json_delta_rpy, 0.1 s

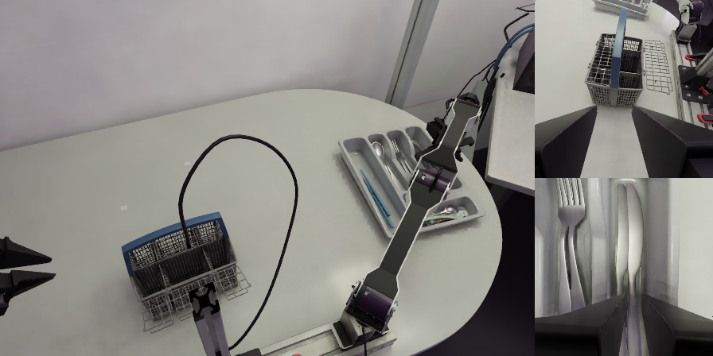R 353 -744 45, 17 -17 -97, -10 -98 15, 15. L 234 251 248, 14 -71 -69, -98 -20 1, 39. Camera -213 -5 867, 62 -23 -75, -34 -94 0

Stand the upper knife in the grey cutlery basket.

{"right": {"position": {"x": 0.6, "y": -0.4, "z": -1.9}, "grip": 0.16}, "left": {"grip": 0.45}}
